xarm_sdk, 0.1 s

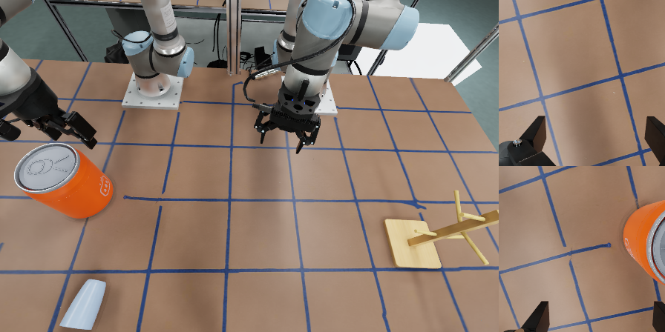R 555 -347 358, 1 6 -100, -27 -96 -6, 88. L 535 127 329, 21 -11 -97, -27 -96 5, 88. Camera 871 15 817, -49 6 -87, 1 100 6
right.set_servo_cartesian([554.7, -346.8, 357.9, -176.3, 0.5, -15.9])
right.set_gripper_position(842)
left.set_servo_cartesian([535.4, 126.7, 328.9, 177.0, -13.1, -14.9])
left.set_gripper_position(843)

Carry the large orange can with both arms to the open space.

right.set_servo_cartesian([558.5, -371.2, 353.7, -175.4, 2.7, -18.7])
right.set_gripper_position(849)
left.set_servo_cartesian([535.6, 103.4, 319.8, 176.4, -14.8, -17.8])
left.set_gripper_position(850)
